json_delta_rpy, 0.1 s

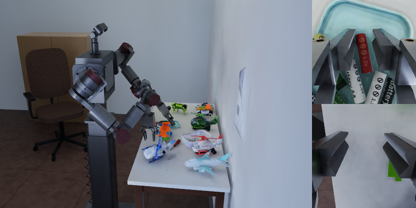R 304 -143 50, 4 31 -95, 99 -14 -1, 42. L 426 181 23, 45 31 -84, 56 -83 -1, 21. Camera 515 -1774 879, -10 93 -34, 99 11 0

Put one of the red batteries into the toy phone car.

{"right": {"grip": 0.52}, "left": {"position": {"x": 0.4, "y": -0.1, "z": -0.2}, "rotation": {"roll": 0.1, "pitch": -0.1, "yaw": -0.1}, "grip": 0.00}}
